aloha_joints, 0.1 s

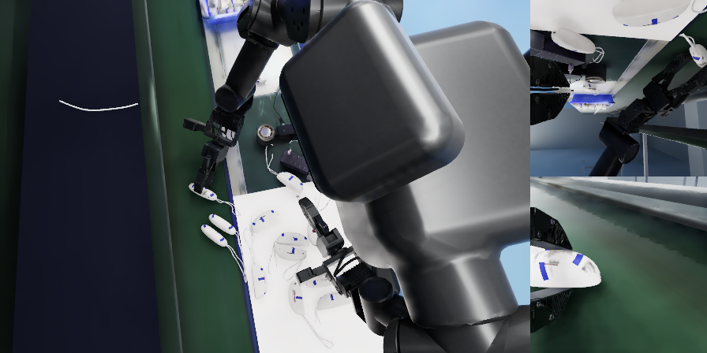R joints -16 -49 67 -64 -121 15 27, 337 -228 28, 51 65 -56, -35 -44 -83, 44. L joints 35 24 -35 -92 60 17 -36, 35 -88 131, 27 -95 -18, 1 -19 98, 6. Camera 194 122 1040, -7 -32 -94, -98 20 0
[0.604, 0.421, -0.613, -1.605, 1.052, 0.297, -0.624, 0.05, -0.275, -0.862, 1.166, -1.120, -2.106, 0.260, 0.474, 0.43]

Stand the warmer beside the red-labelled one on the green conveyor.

[0.604, 0.421, -0.613, -1.605, 1.052, 0.297, -0.624, 0.00, -0.296, -0.824, 1.171, -1.054, -2.097, 0.274, 0.491, 0.00]
